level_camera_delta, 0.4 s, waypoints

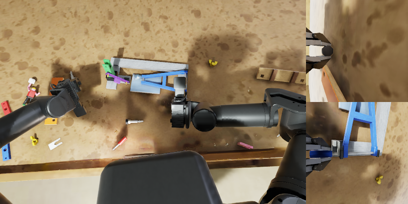R 144 804 262, 26 83 49, 97 -24 -9, 17. L -399 827 374, -27 73 63, -92 -1 -39, 24. Camera 848, 0 95 31, 100 0 0

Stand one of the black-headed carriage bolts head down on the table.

R499501500500499500520 L500501499500500500486
